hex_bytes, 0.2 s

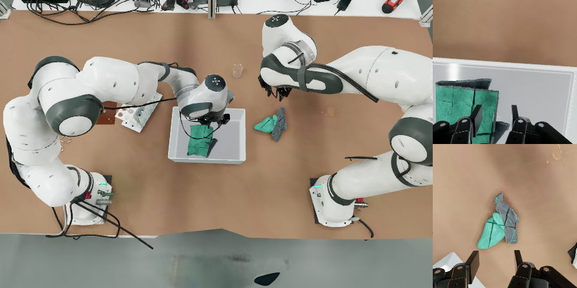R 254 938 531, 21 97 -15, 80 -26 -54, 50. L 5 1095 466, 0 100 0, 100 0 4, 39. Camera 1162, 1 95 32, 100 -2 0

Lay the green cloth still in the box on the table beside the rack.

80080080080080080069C74364875980B8018619EF
